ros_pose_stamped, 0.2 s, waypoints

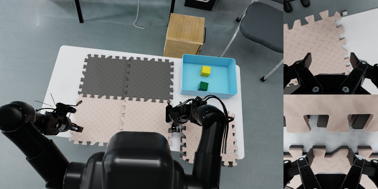R 336 -172 16, -1 22 -97, -100 -4 0, 73. L 238 352 123, 17 -4 -99, 25 97 0, 84. Camera 31 -15 1219, 36 2 -93, 11 -99 2
right_pose: {position: {x: 0.3364, y: -0.1724, z: 0.0157}, orientation: {x: -0.715, y: 0.690, z: 0.082, w: 0.078}}
right_gripper: {position: 0.0727}
left_pose: {position: {x: 0.2380, y: 0.3517, z: 0.1226}, orientation: {x: 0.124, y: 0.989, z: -0.011, w: 0.085}}
left_gripper: {position: 0.0839}

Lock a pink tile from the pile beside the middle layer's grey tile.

right_pose: {position: {x: 0.3371, y: -0.1723, z: 0.0156}, orientation: {x: -0.715, y: 0.690, z: 0.082, w: 0.078}}
right_gripper: {position: 0.0855}
left_pose: {position: {x: 0.2378, y: 0.3516, z: 0.1226}, orientation: {x: 0.124, y: 0.989, z: -0.011, w: 0.086}}
left_gripper: {position: 0.0846}
